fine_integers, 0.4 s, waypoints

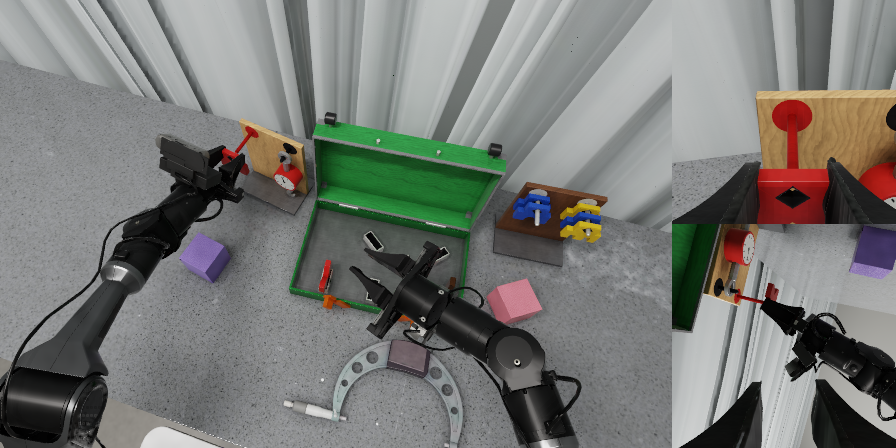R 388 37 227, 40 86 -31, -91 33 -26, 26. L 544 332 163, 95 -17 -27, -18 -98 -1, 36. Camera 156 12 807, 43 13 -89, 29 -96 0
38775,3685,22688,-12472,14678,5818,2583,54372,33189,16322,24177,-2316,18259,3553

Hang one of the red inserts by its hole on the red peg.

38769,3692,22688,-12468,14686,5815,2632,54727,33112,16306,24154,-2305,18260,2014
